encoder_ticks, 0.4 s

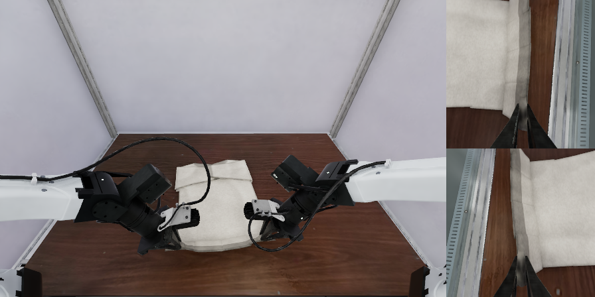R joints 48 91 51 -30 -29 -37, 161 -105 76, -15 55 -83, 99 5 -15, 11. L joints -52 82 44 -30 22 25, 138 125 77, -7 -51 -86, -98 -11 15, 11. Camera -79 6 575, 77 0 -63, 0 -100 0
2591,3079,2630,1708,1721,1626,11,1461,2986,2553,1712,2303,2334,11

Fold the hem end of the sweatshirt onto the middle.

2467,3247,3056,1281,1597,1483,0,1654,3127,2903,1371,2496,2511,0
